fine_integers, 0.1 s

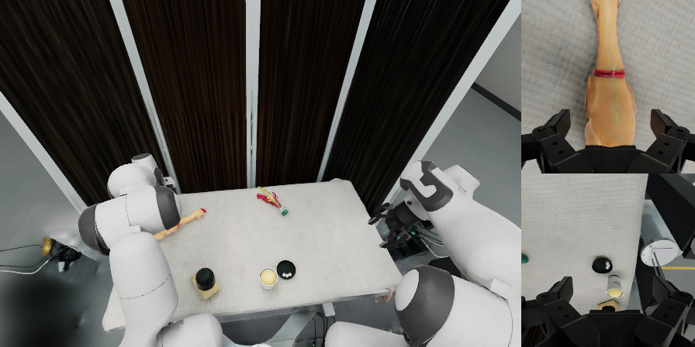R 365 -364 308, -7 49 -87, -99 -13 0, 85. L 561 478 80, -19 -12 -98, -83 -52 22, 85. Camera -117 54 1071, 71 -1 -71, 2 -100 3
36483,-36416,30842,-20704,18097,5553,8458,56057,47776,7989,25784,-14232,-1593,8481

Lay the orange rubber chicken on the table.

36457,-36425,30828,-20700,18099,5565,8500,55044,47310,15229,25744,-14110,-1654,8497
